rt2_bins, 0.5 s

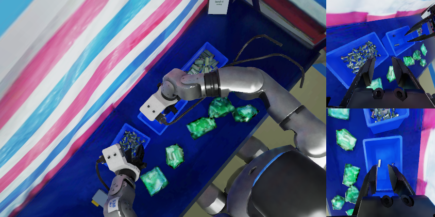R 318 14 82, -7 35 -93, 100 -1 -8, 23. L 290 158 106, 37 -55 -75, -37 -83 43, 36. Camera 236 95 890, 10 -10 -99, -72 -70 0

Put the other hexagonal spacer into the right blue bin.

0 124 124 86 129 138 124 170 128 128 128 128 128 128 143
